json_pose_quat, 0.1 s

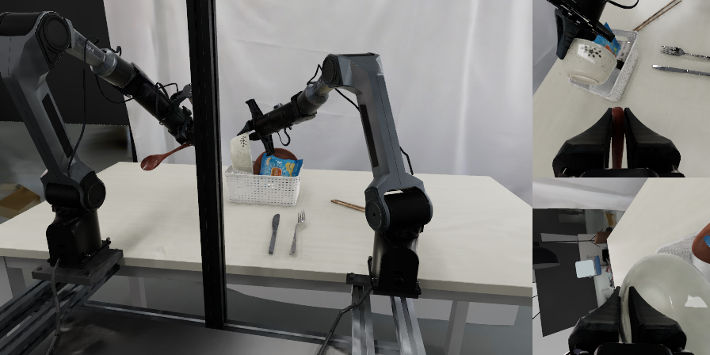R 453 65 182, 38 81 -45, -20 -40 -90, 8. L 300 143 196, 44 -54 -72, -89 -36 -27, 11. Camera -616 -167 413, 94 14 -31, 15 -99 0
{"right": {"position": [0.453, 0.065, 0.182], "rotation": [0.515, -0.828, 0.191, -0.109], "gripper": 0.008}, "left": {"position": [0.300, 0.143, 0.196], "rotation": [0.093, 0.740, -0.558, 0.364], "gripper": 0.011}}

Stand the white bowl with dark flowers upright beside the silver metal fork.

{"right": {"position": [0.456, 0.062, 0.199], "rotation": [0.529, -0.818, 0.195, -0.117], "gripper": 0.000}, "left": {"rotation": [0.092, 0.740, -0.558, 0.365], "gripper": 0.000}}
